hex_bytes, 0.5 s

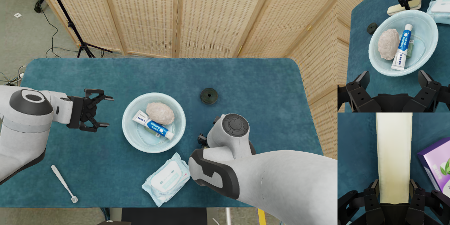R 174 826 161, 0 100 0, 87 0 -49, 50. L -216 670 265, 69 70 18, -21 44 -87, 85. Camera 856, 0 93 36, 100 0 0

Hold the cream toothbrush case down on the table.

7FD80D6E38018057F8E037D58037DB8098147EB000
